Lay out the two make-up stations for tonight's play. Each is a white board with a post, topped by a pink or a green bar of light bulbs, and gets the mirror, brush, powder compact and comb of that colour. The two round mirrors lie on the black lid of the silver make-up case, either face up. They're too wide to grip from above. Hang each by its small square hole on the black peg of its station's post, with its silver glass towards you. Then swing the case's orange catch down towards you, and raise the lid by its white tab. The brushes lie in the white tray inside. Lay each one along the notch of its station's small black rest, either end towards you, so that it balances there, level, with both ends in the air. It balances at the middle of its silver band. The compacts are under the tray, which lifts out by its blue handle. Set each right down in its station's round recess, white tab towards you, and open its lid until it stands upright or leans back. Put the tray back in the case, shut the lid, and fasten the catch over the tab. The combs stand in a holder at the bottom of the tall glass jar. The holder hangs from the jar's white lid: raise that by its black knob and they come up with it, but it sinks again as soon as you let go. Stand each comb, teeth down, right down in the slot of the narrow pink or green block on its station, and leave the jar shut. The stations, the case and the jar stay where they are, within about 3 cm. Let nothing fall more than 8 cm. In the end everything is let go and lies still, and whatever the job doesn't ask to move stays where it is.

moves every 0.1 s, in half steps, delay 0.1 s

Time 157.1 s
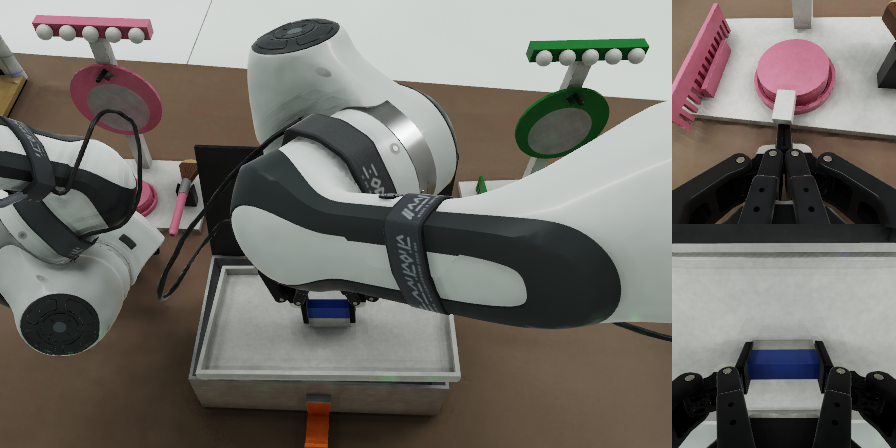C554 R499653329508598484600492496051e577552262 L418682380482563576598513512001e402548275

hold
hold
hold
hold
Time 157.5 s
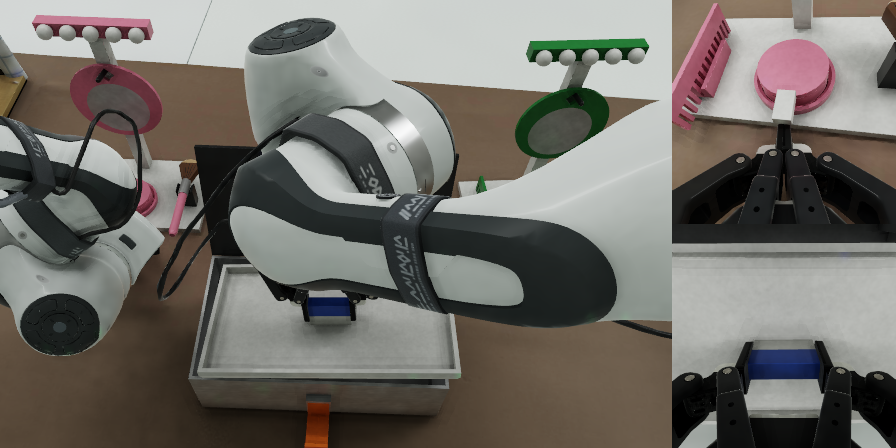C554 R499654330508598485600491497051e576552263 L418682380482563576598513512001e402548275

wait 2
R498504504 L498488502
R495510507498500500490 L499480506500502500500
R493512511 L499470508
R489516513496500498490 L499462508
R487512517 L499454510
R484508520 L497446512
R482504520 L498438520
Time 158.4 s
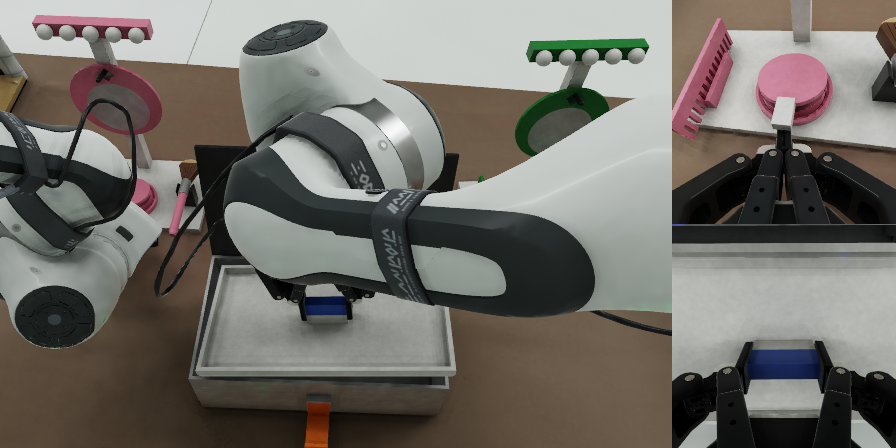C554 R498655331509598483599490497051e575553265 L419679382483562577599512512001e401547273

R482502520 L496432526
R487502513 L497434536
R491502507 L498438544
R494514505504500504490 L497448553
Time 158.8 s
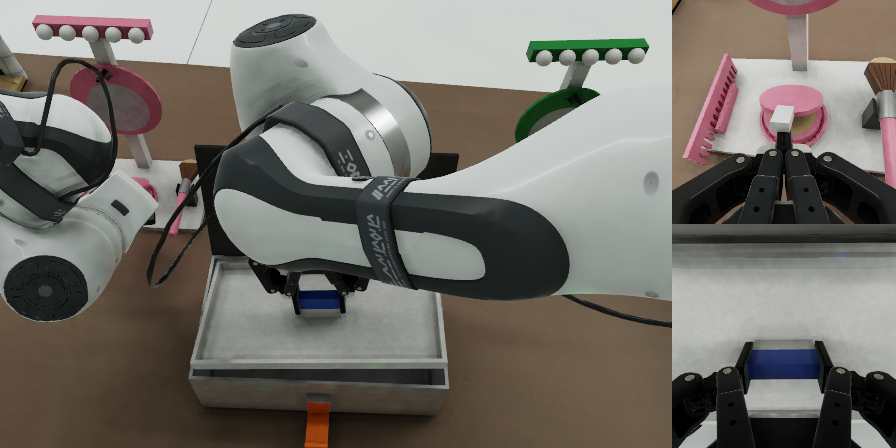C554 R496656333509598482599490497051e573555268 L419670386484561577599512511001e400546269

R496528504508500505490 L499458558
R496540504515500507490 L500472564
R498550504517500511490 L502486568494500501500
R498554502521500512490 L502504568492500501500
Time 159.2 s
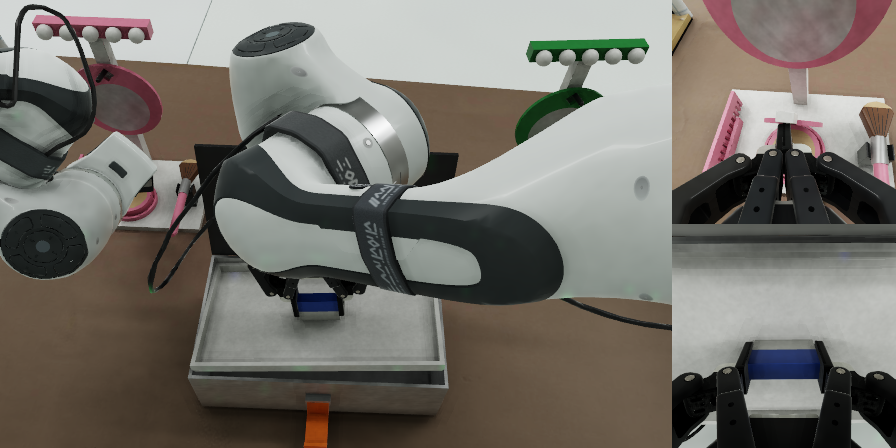C554 R496659334509598484599490497051e573555268 L419661394483560578599513512001e400546269

R502550498523500514490 L504520568490500501500
R504540496525500514490 L504528550490500499500
R507534493525500514490 L503528534490500499500
R509522491519500510490 L504524520490500499500
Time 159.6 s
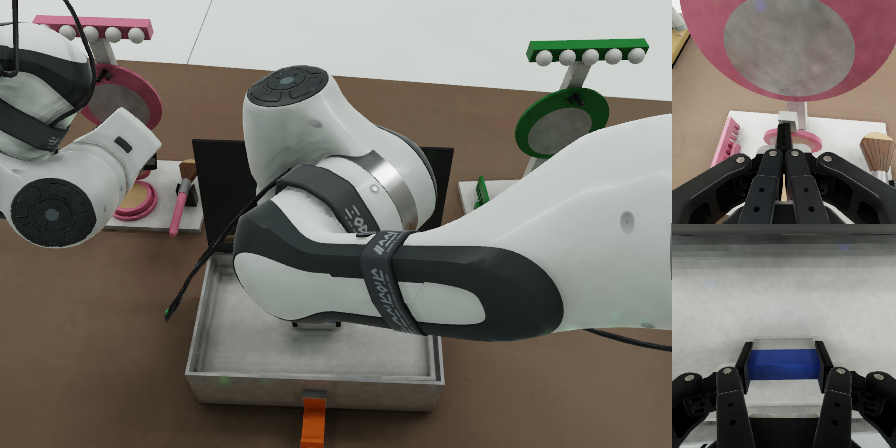C554 R495666334505600492600495496051e574555267 L419660402483560578598513512001e400548274

R511510491513500507490 L501518512490500499500
R511506491508500505490 L501514508492500499500
R511504491506500503490 L501512508492500501500
R511504491506500503490 L505496484492502501540
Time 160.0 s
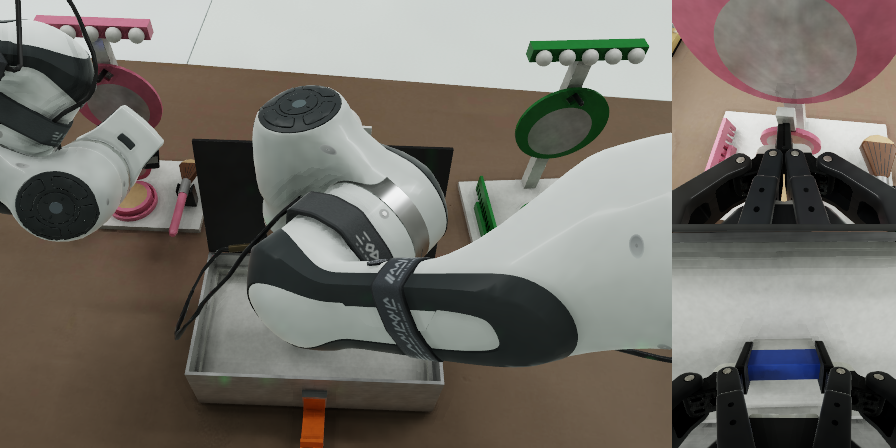C554 R495668334502600496600498496051e575553265 L419661403483561577599512512001e400548276

R511504491506500503490 L512478457492502503540
R511504491506500503490 L516458434494504505540
R511504489 L510454437498502504531
R511506489500500500524 L506452413495508510520
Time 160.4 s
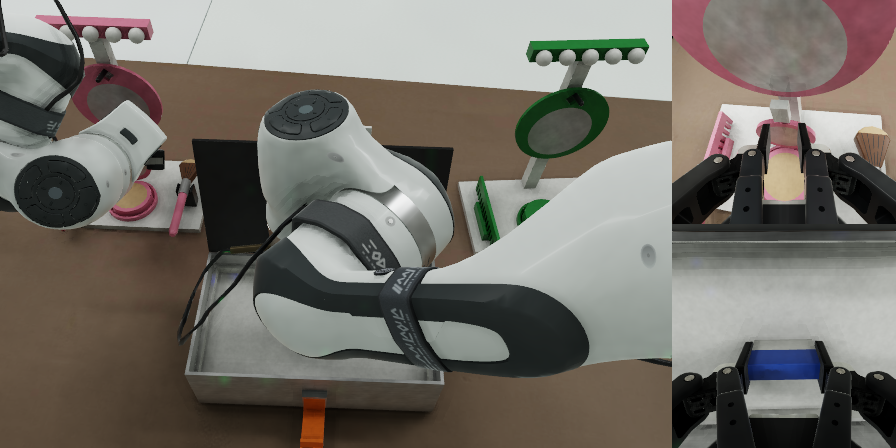C554 R495668334500600499600500497051e576553263 L421661401484565574599513510032e400548274

R509508491498500498524 L503458395491512515507
R506506495498500498524 L500462382486516519500
R502474498498500498519 L499464374484518522500
R498438500498500500506 L497466372484520522500
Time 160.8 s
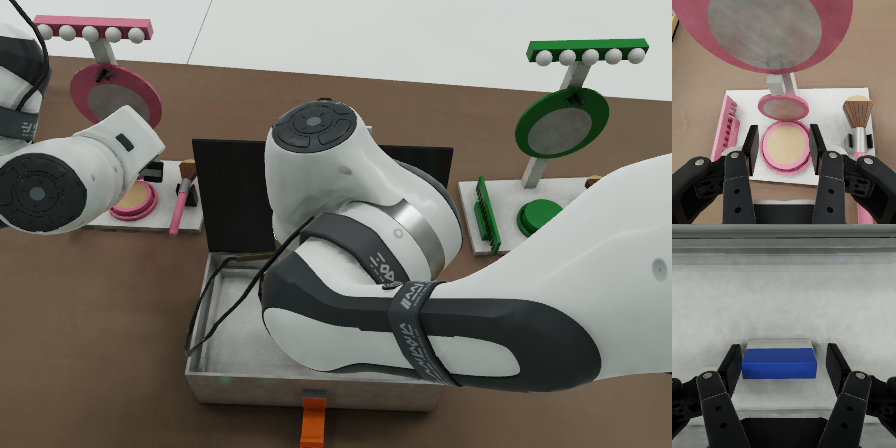C554 R497669333501600500600499496072e577551262 L423657391485569571598519502046e399545263

R498408502 L497468370486522521500
R500416500 L495476396491516515500
R508412499 L495478394489516515500
R516416499 L496478390487518515500
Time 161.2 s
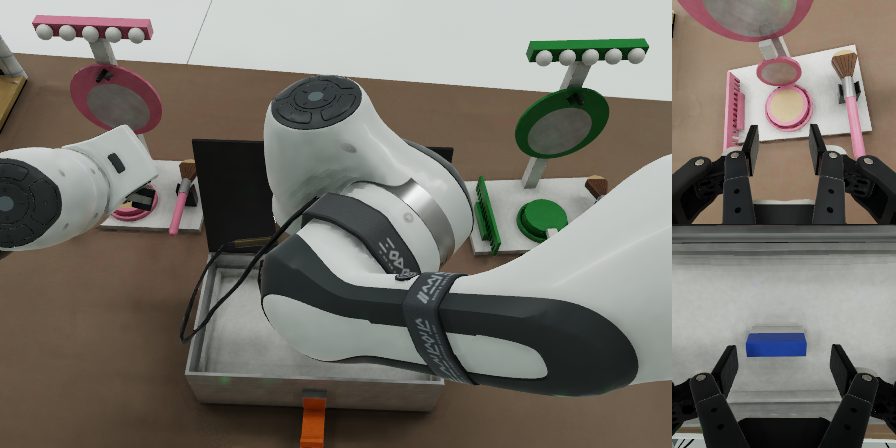C554 R497660333501600502600499496076e579549258 L424653378486574566596527490046e398544248

R522414500494500501500 L496478382483520518500
R544432502492498501500 L495476380484520520500
R565452504492498503500 L497474380484522520500
R583472507492496503500 L502474381483522518500
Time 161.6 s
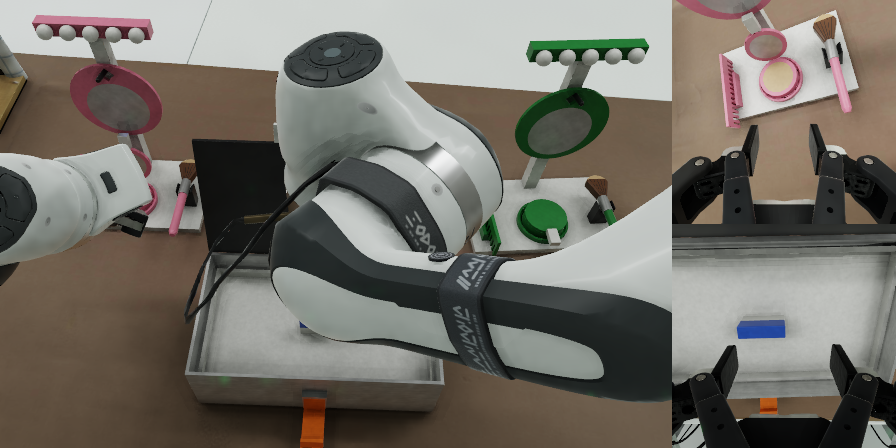C554 R502650334502600503600498495076e583547253 L425650366488579560592532477046e392546236

R568488502492496503500 L498480404487516513500
R572492498492496503500 L500480414487518511500
R574490495494496505500 L505482419485520513500
R582488499494496505500 L511480419483522514500
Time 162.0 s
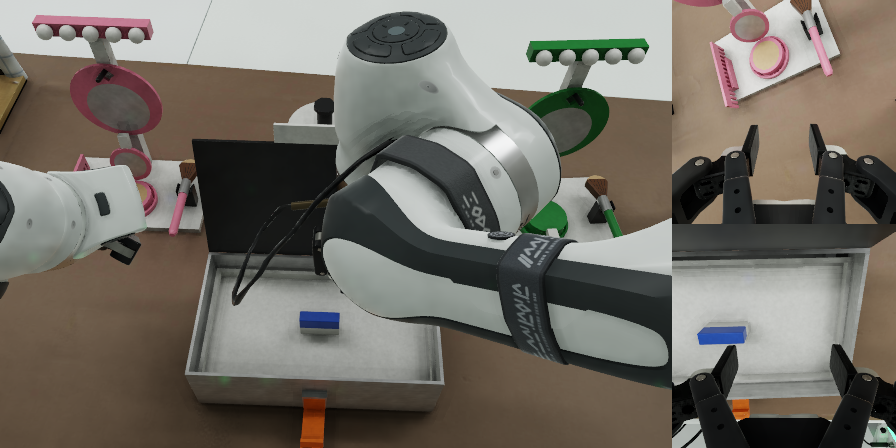C554 R514648336503600501600497495076e587545249 L427647356488582556587536466046e382550225

R564486498497498506500 L508486431487518511500
R566486500497498506500 L515480438487518509500e425532474
R568486502497496506500 L517478442485520509500e429528486
R579486503497496506500 L525472442481524512500
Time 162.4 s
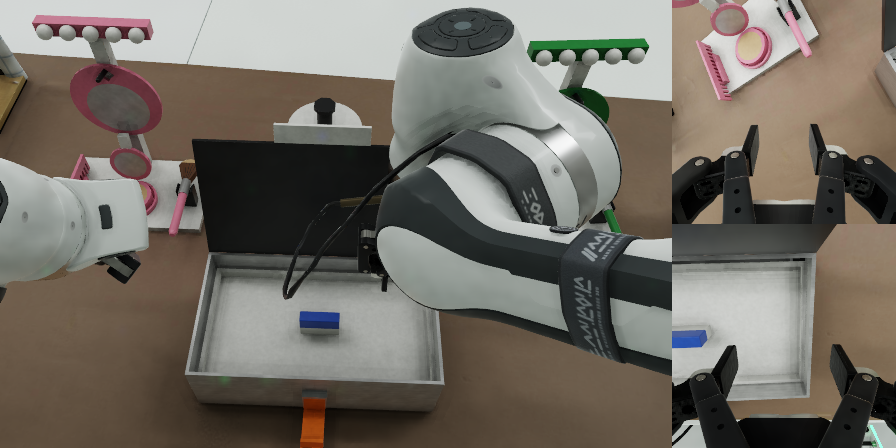C554 R526648336503600501600497495076e592544245 L431644349489585551581537454046e375552222

R560486503497496506500 L518476452485518509500
R565486504499496508500 L523470462485520509500
R567486504499496508500 L527470465485520509500
R579486505499496508500 L535466467481524510500
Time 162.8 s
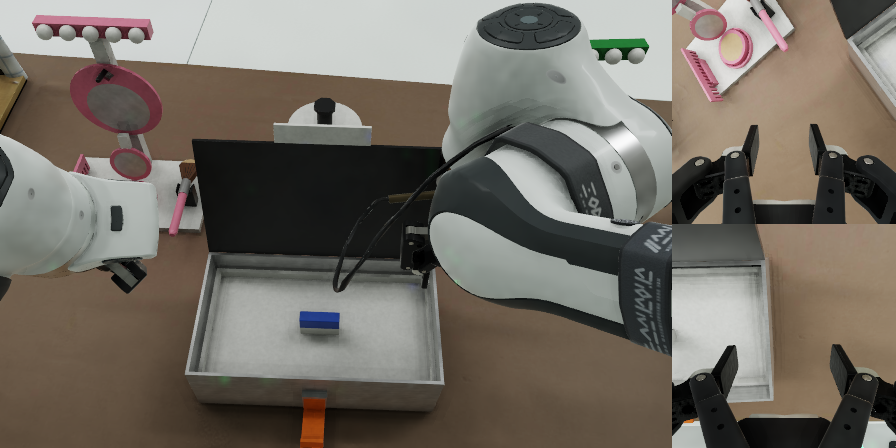C554 R538648337503600500600497495076e595543241 L436640344491589545574537443046e369553224

R561486505499498506500 L526472472485518507500
R563486505499498506500 L535472483485520509500
R567484506499496506500 L543472492483522510500
R579486509501496506500 L554470497479524512500
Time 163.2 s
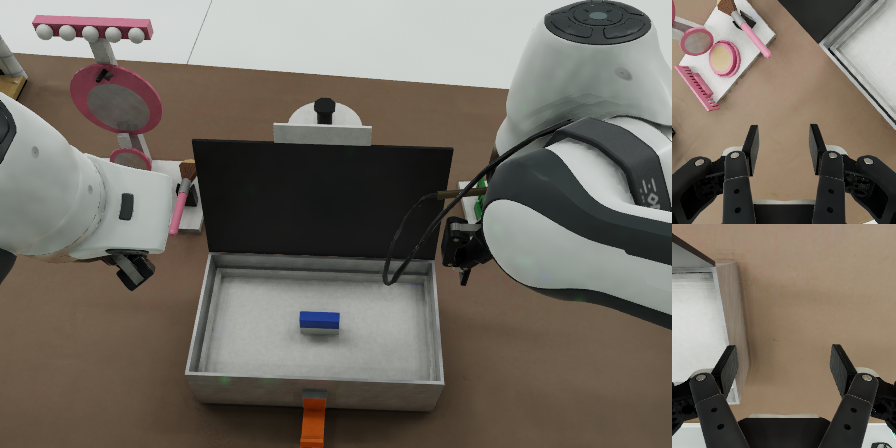C554 R549647338503600500600497494076e599543237 L441635342493591541566535433046e367553227

R563486509501496506500 L544480500481518512500
R567484508500496504500 L551478508481518512500
R571484508500496504500 L557478513479522512500
R583484511500494504500 L566470516477526512500
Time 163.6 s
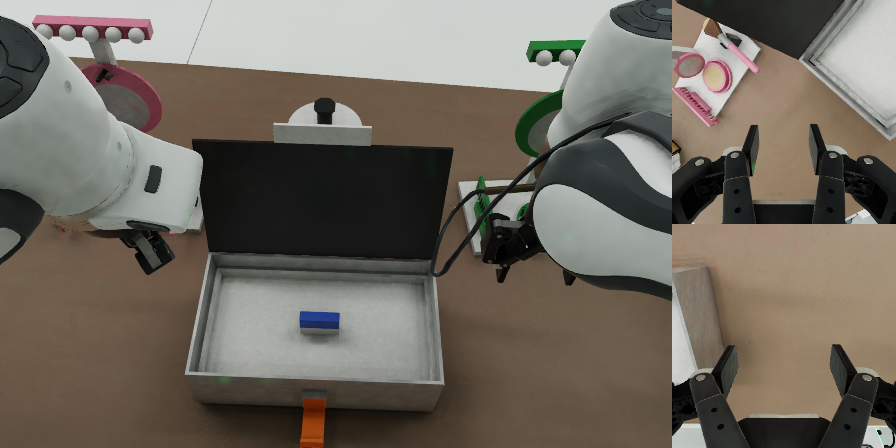C554 R560647339501600500600499494076e601542234 L449630343495593535557532424046e370550234

R569484510 L549476512483518510500
R545484508 L555474513483520510500
R519484506 L559472513481522510500
R504486504 L568464514479526510500
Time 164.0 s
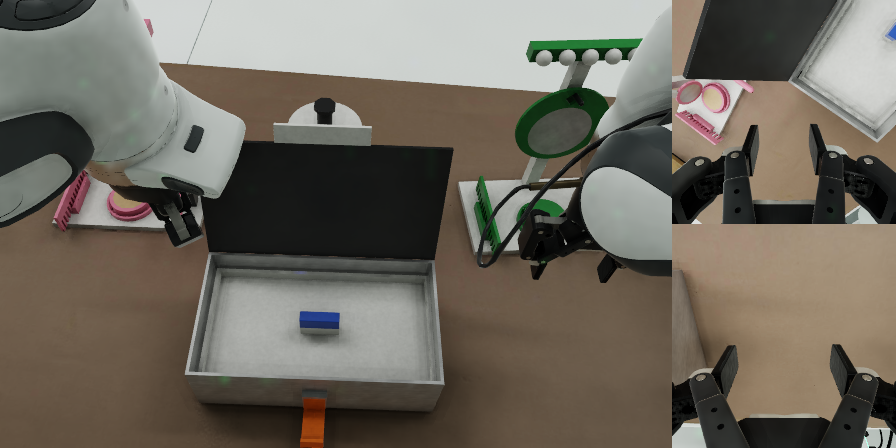C554 R569647340500600500600500494076e603543232 L458625346497596529546527416046e376547243

R503486506 L574458520477528510500
R503486506 L580458523477530510500
R501486506 L580460523477530510500
R503486506 L583460525479530510500
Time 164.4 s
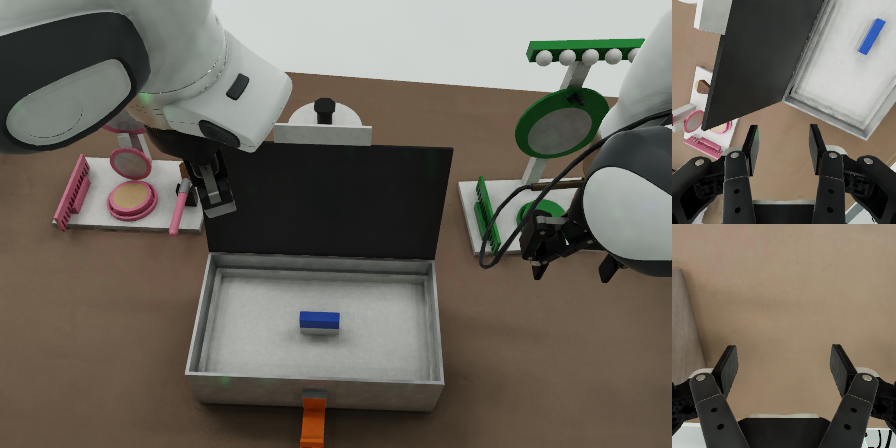C554 R569647340500600500600500495076e603543232 L469618350499598521532520408046e384545251

R503488506 L582460523479530508500
R500492504 L580458523479530508500
R500494504 L580456523478530506500
L578456523478530506500
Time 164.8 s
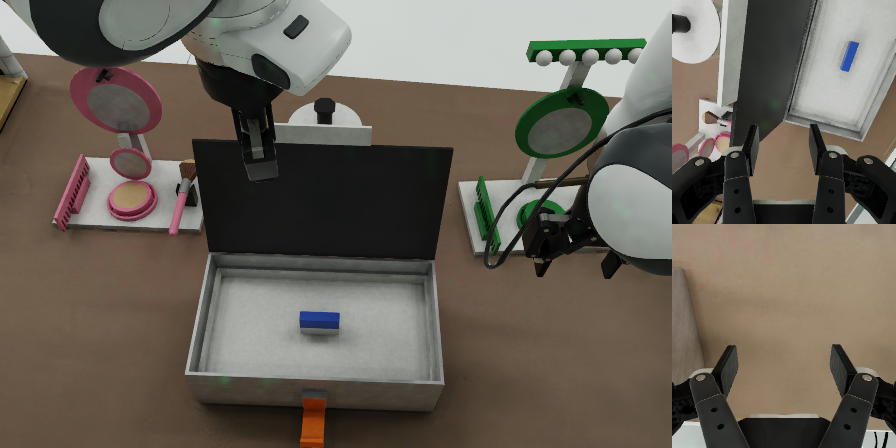C554 R570645340500600501600500497076e604543231 L481612354501599512516512402046e396545260

L574458520480528506500
L558470515484520505500
L540488521488514505500
L526504522490510505500
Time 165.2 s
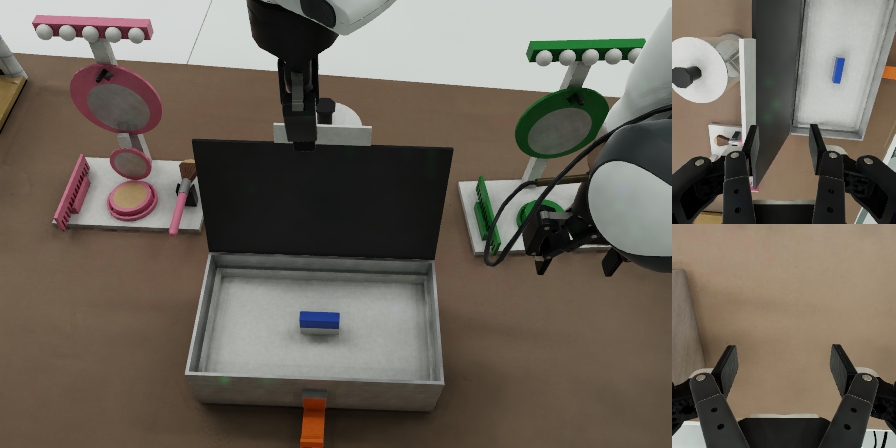C554 R570645340500600501600500497076e603543231 L492606358502600505503505400046e408547267

R498504500 L514512523490506505500
R498504502 L508514519490504505500
R498504502 L505512514492504505500
R498504502 L503508510492502505500
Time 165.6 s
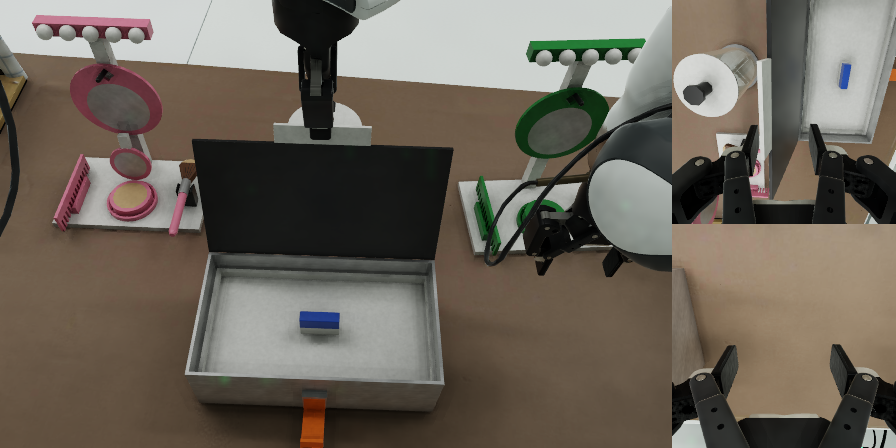C554 R570645340500600500600500497076e603543231 L495607363502600504499504400046e415549271

R498504502 L503508506492502505500
R498504502 L501506506492502503500
R498504502 L501508506492502503500
R498504502 L498508504492502503500
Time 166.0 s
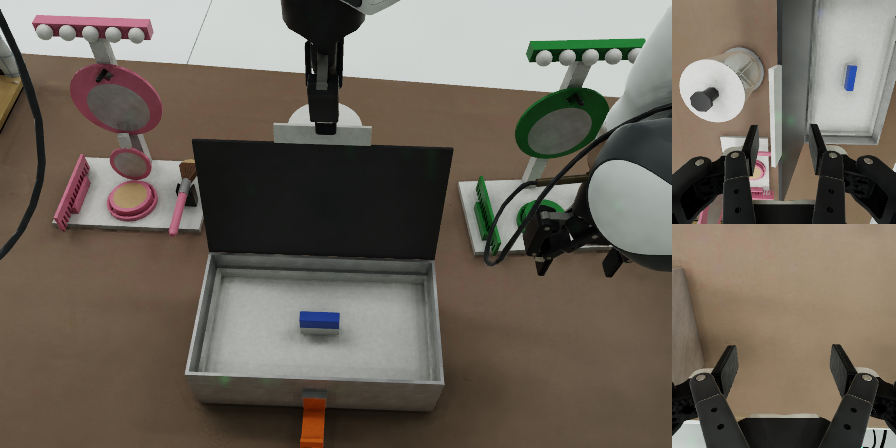C554 R570645340500600500600500497076e603543231 L497608366501600503497503400046e418550273

R498502502 L498506498492500505500
L495504492494500505500
L495502490494500505500
L495500488494500503500
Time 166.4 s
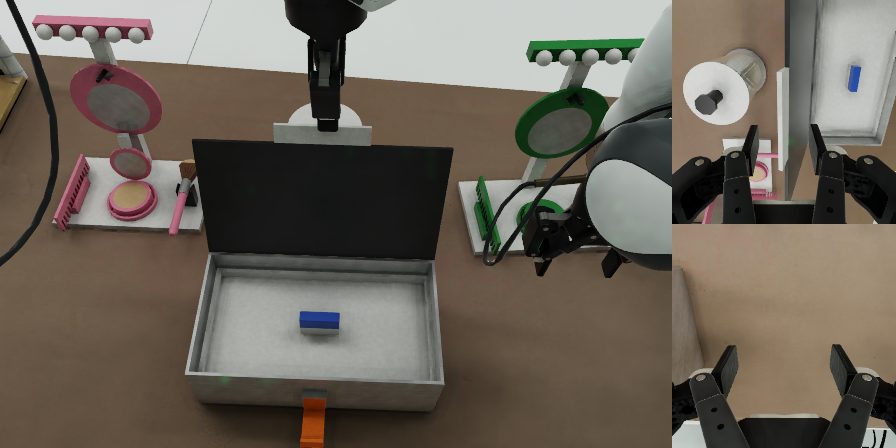C554 R570645340500600500600500497076e603543232 L497609368501600503497503400046e419551274

L495500486494500503500
L495500490494500503500
L497502494
hold
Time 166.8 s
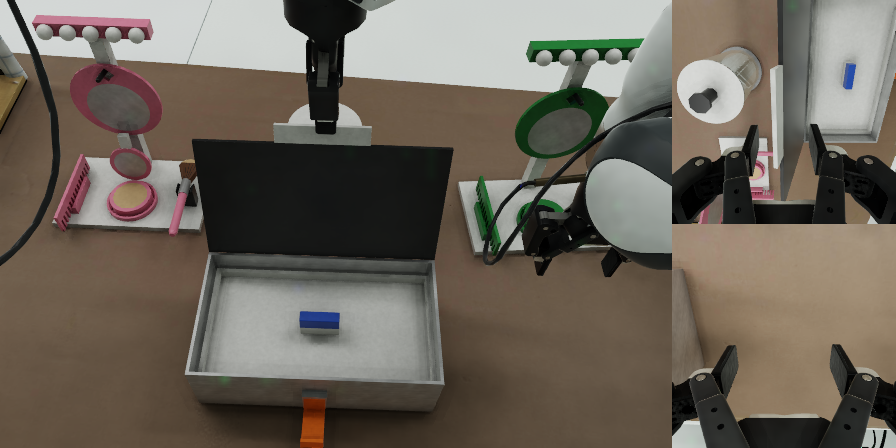C554 R570645340500600500600500497076e603543232 L496609366500600500497500400046e419551274

hold
hold
hold
hold
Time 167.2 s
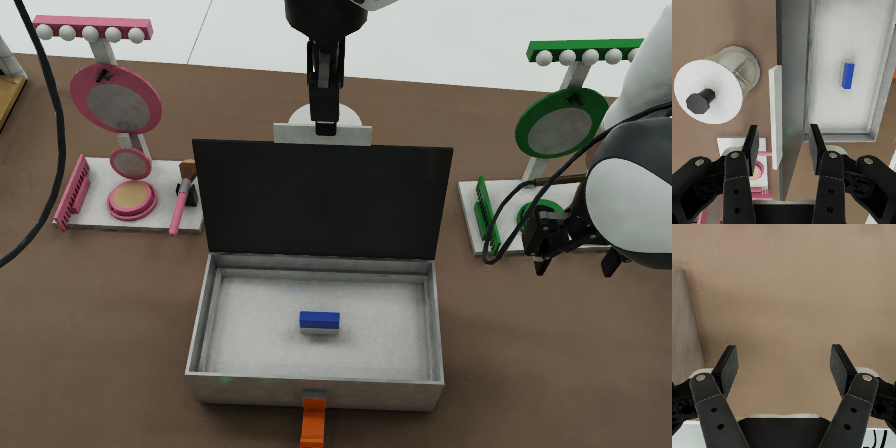C554 R570645340500600500600500497076e603543232 L497609366500600500497500400046e420551275

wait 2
L497526506
L493554513
L491570517
L493576517
L497554510
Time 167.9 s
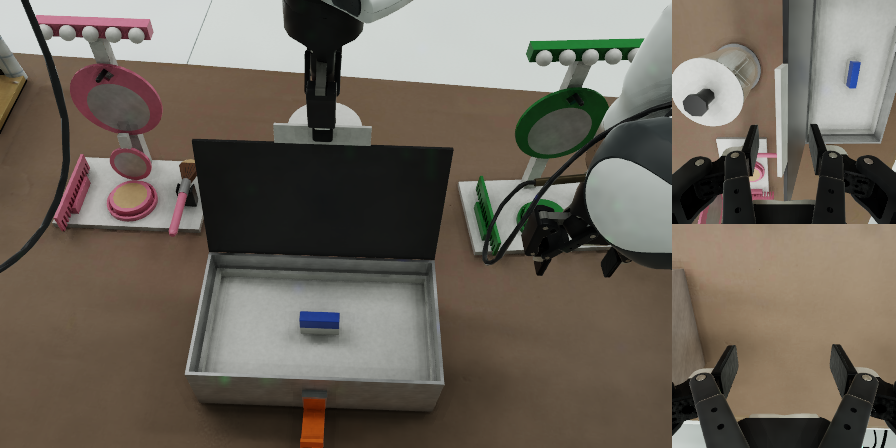C554 R570645340500600500600500497076e603543232 L495615368499600499497499400046e420552276

L500532502
L499506470514500497495
L501492442526500496495
L495486422532500497495
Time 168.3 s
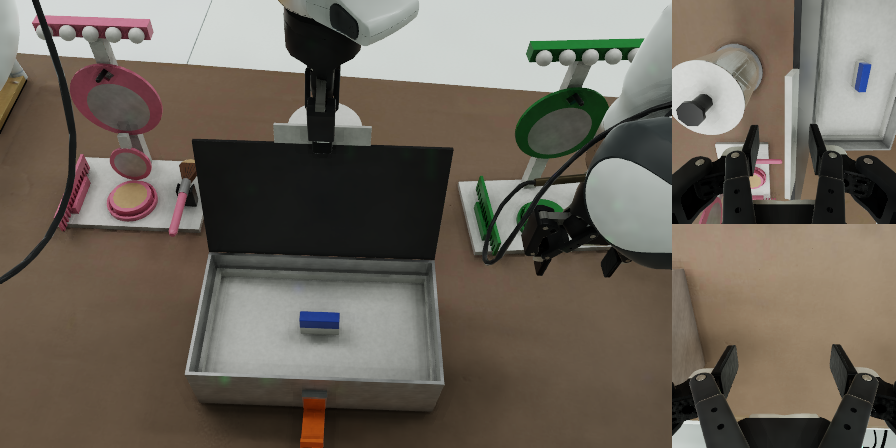C554 R570645340500600500600500497076e603543232 L496620369499600500497500400043e420552275

L487486395538498499500
L480490381542500498500
L476498392540500496500
L476510390542500496500
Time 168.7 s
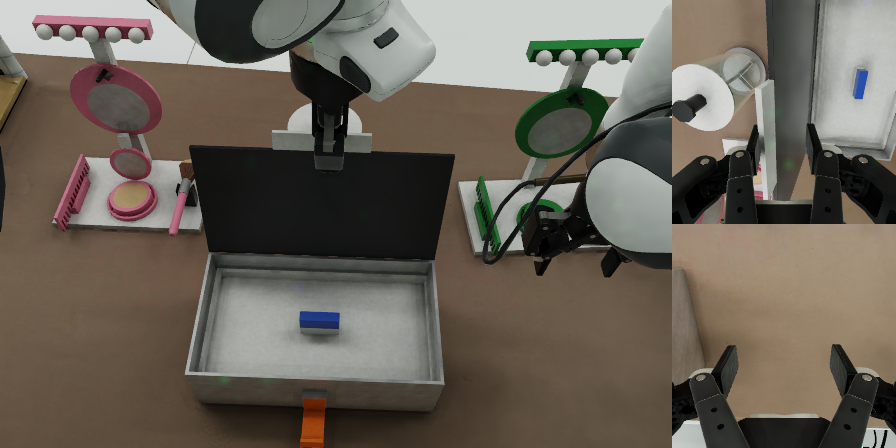C554 R570645340500600500600500497076e603543232 L497618359499599516497516401040e410547267

L476520390544500496500
L477522404540500496500
L481530399542502496500
L481534401546502496500
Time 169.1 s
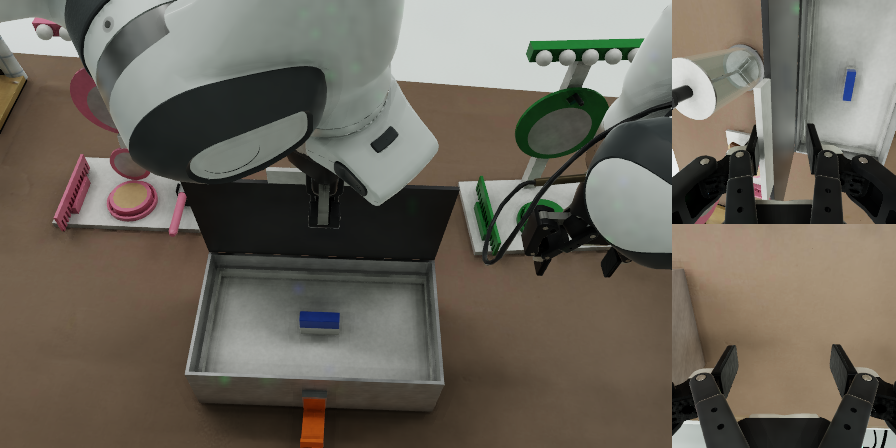C554 R570645340500600500600500497076e603543232 L496620347499595532498532405040e398545258

L482532413542504494500
L484538413544504494500
L482542415545504492500
L482536427541504492500
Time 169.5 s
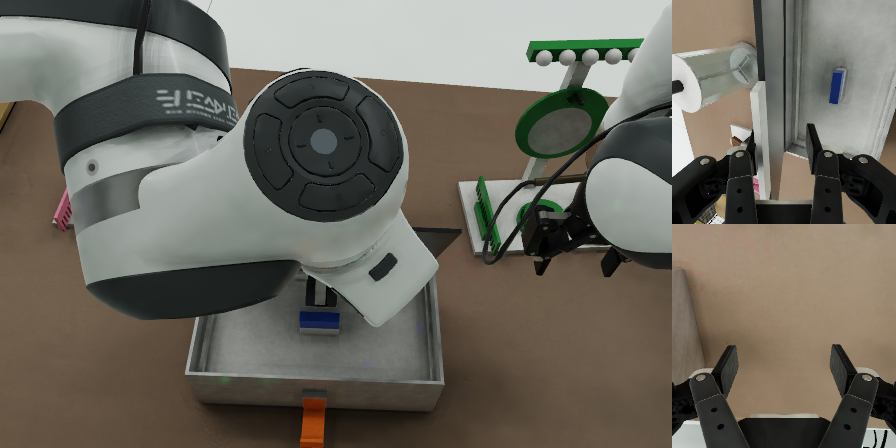C554 R570645340500600500600500497076e603543232 L496625335498588548497548412040e392544252

L484546429541504492500
L482550433543506492500
L485550439541506492500
L485560443536506493500
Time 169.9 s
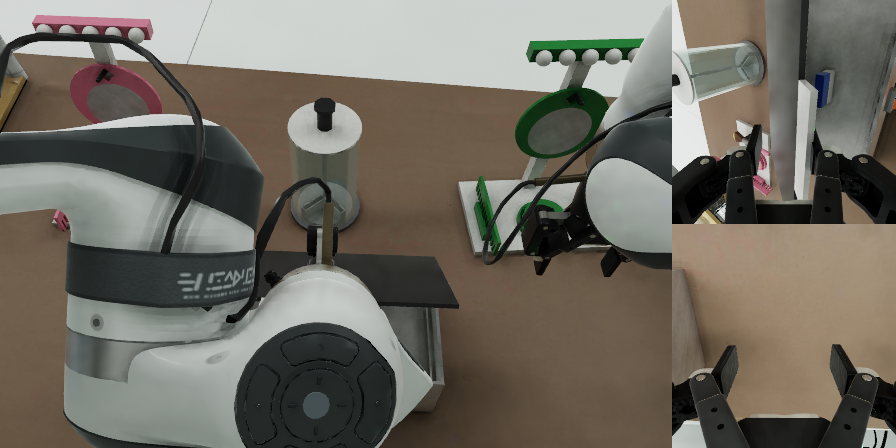C554 R570645340500600500600500497076e603543232 L496634326498578562498562422040e389545247

L487564447532506493500
L490562457528506494500
L495572462522508494500
L499582468516508495500e536498493
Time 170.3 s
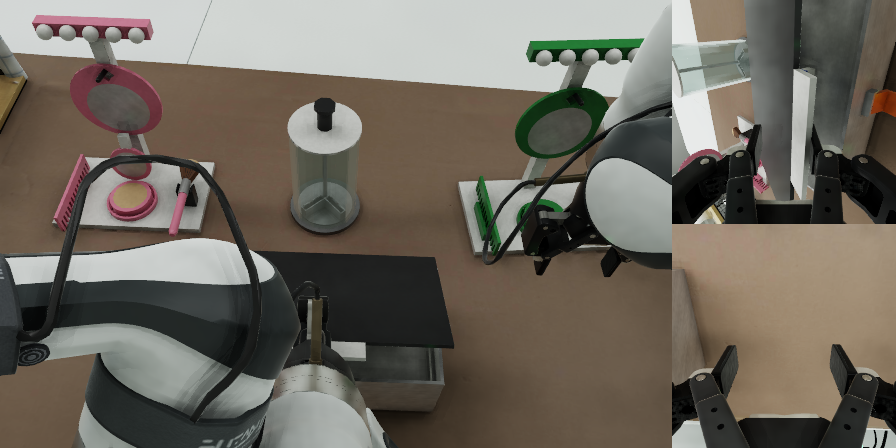C554 R570645340500600500600500497076e603543232 L494643318498570572498572430040e391545245

L502566478512508495500
L505564484510508495500
L505562488509508493500
L507560489509508493500
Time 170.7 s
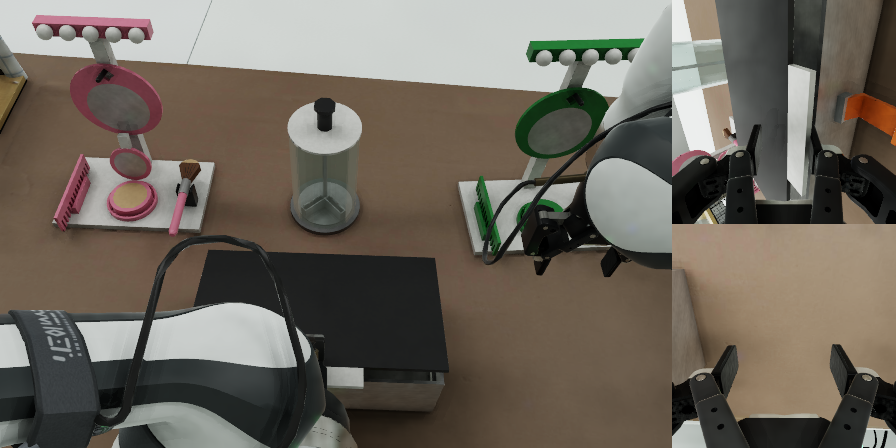C554 R570645340500600500600500497076e603543232 L493653315498567574498574433040e396544246

L505560490507508493500
R508514521514492497460 L505542490508508495500
R516526545525484492460 L505526492506508495500
R527540560535478487460 L507510493505508493500
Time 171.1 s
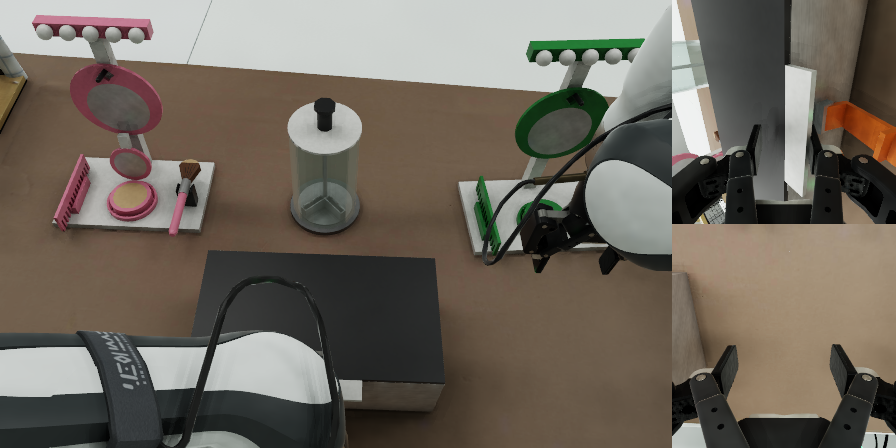C554 R569646342499600503600501498068e603543232 L493661314498566575498575434040e401544248

R538548565539474483461 L509502493507508493500
R539548561534474481477 L509482467505508493500
R537544557532476481485 L509466441505510493500
R531538552526480482500 L505454425505508493500
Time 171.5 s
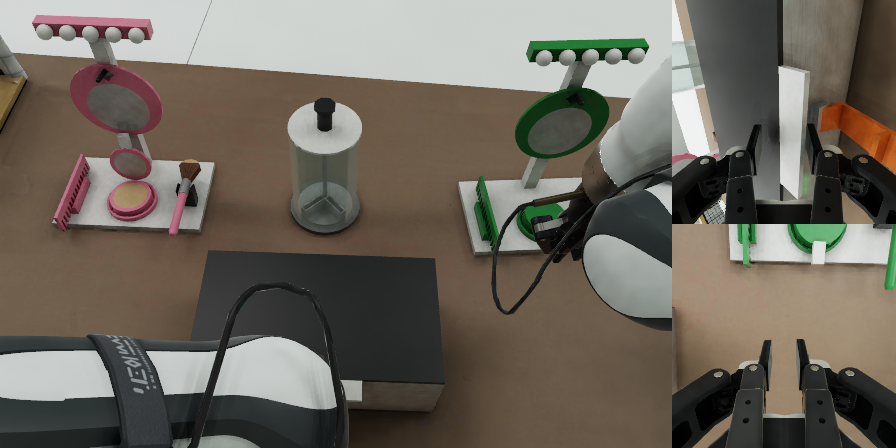C554 R573651351503597523599495509021e603543232 L493662313499566575498575434040e402544248

R527534552526480482500 L496472414497504494488
R523534554526482482500 L486496409492504497488
R519534551526484482500 L480518415488504499489
R519542557528482479500 L475542422486504501500
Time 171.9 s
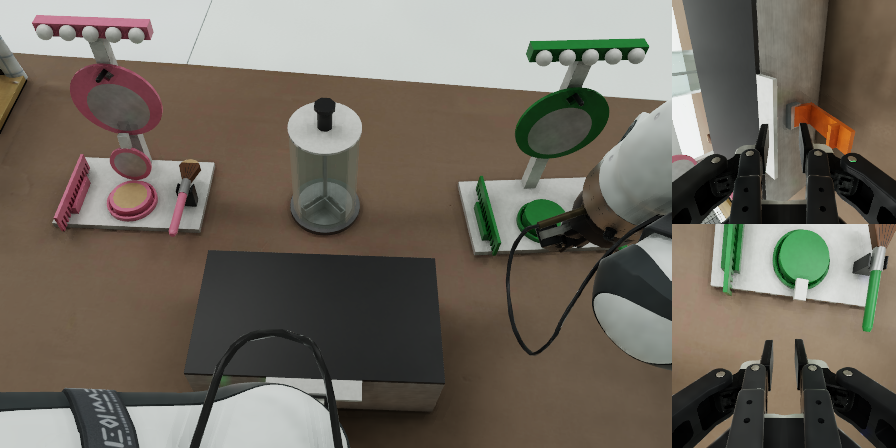C554 R578655359507592538597485518020e601543236 L496660302502568573499573432028e400544246

R519544561530482479500 L475558426484504501500
R512540549523486486500 L481548443486504501500
R510538549521488486500 L486550473490502499500
R506528546517490488500 L489538487494500499500
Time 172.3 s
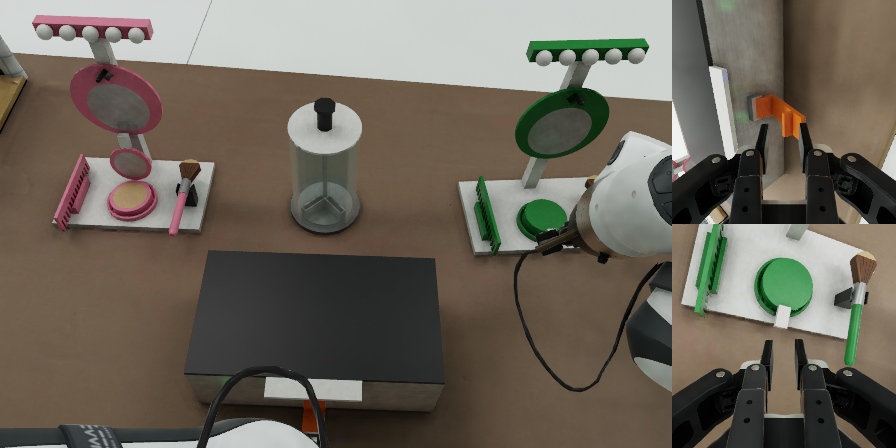C554 R581661365512585551593473523020e599543243 L494666294502573569497569427028e400544245

R505524556521488486500 L492546505
R505522556517490488500 L495536507
R500516546507460469500 L497538514
R495512539495430448500 L502538520
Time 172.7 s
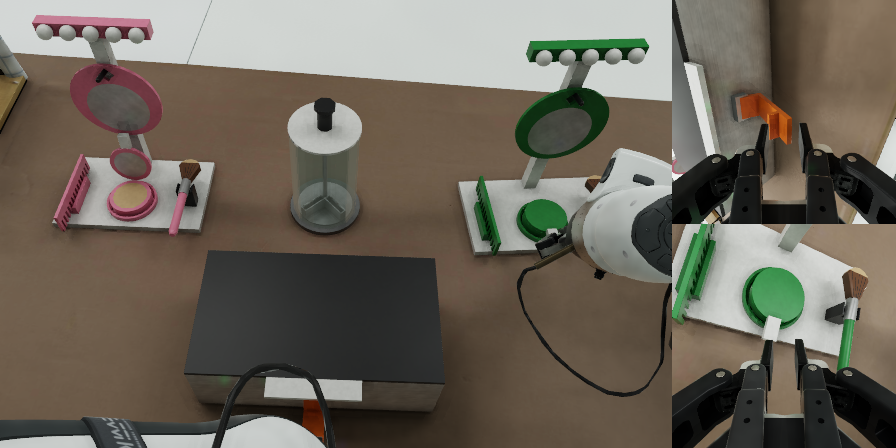C554 R583664369515579559589464527020e599544249 L493670295500575567498567425028e402545247

R492506529488406429500 L503530516502506496500
R494502525483396419500 L503524508500506496500
R496500520482392415500 L505500506500506496500
R496500518482390415500 L505478508502504496500
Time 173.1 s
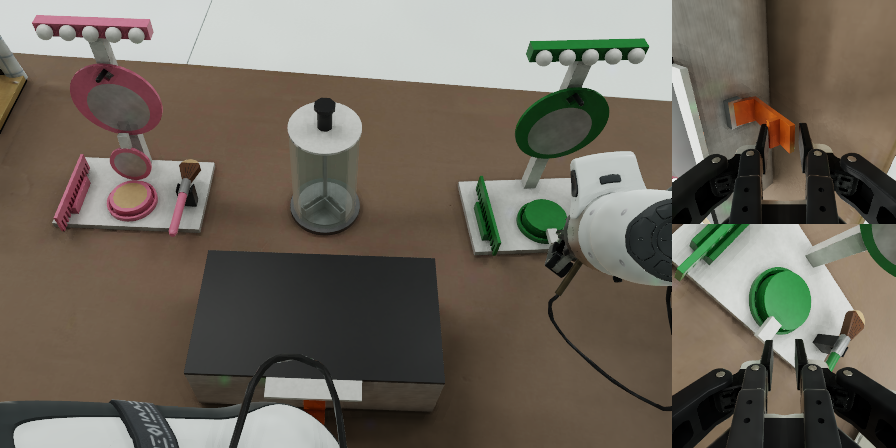C554 R583665371514579560552442563020e599545252 L493673297499575566498566425028e405545249

R496500518482390415500 L505460512502506496500
R496502518482388415500 L503446514502506498500
R496502518482388413500 L497436516502506498500
R497502516482388413500 L494428519
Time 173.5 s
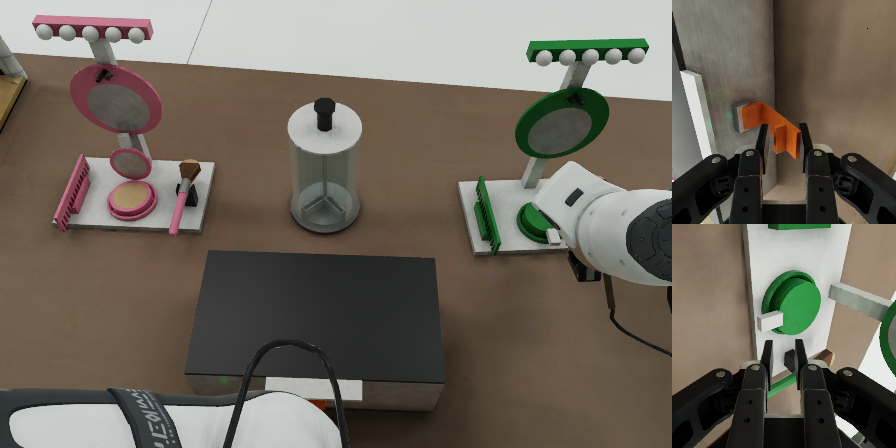C554 R583664372514579560484442580020e599545252 L494671298500575566498566425029e404545248

R497504516482388413500 L490424525
R497504516482390413500 L486428527
R499504516482390415500 L487436529
R499504514482390413500 L485442531
